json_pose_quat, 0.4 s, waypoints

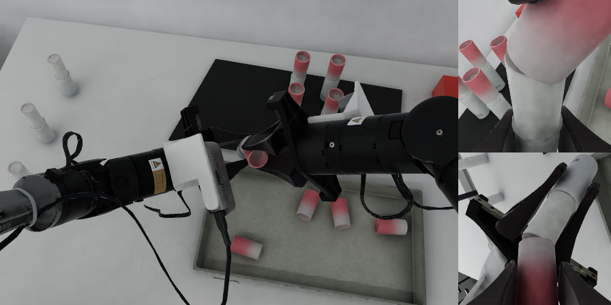R 353 -5 199, 18 73 -66, -37 -57 -73, 24. L 395 16 124, 55 -78 -31, -82 -42 -39, 23. Camera 91 -12 681, 47 8 -88, 17 -99 0
{"right": {"position": [0.353, -0.005, 0.199], "rotation": [0.413, -0.885, 0.213, -0.005], "gripper": 0.024}, "left": {"position": [0.395, 0.016, 0.124], "rotation": [0.155, 0.625, -0.513, 0.567], "gripper": 0.023}}

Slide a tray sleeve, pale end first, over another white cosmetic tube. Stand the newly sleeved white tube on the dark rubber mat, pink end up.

{"right": {"position": [0.363, 0.001, 0.204], "rotation": [0.410, -0.815, 0.403, 0.077], "gripper": 0.013}, "left": {"position": [0.392, 0.013, 0.125], "rotation": [0.159, 0.615, -0.523, 0.568], "gripper": 0.011}}
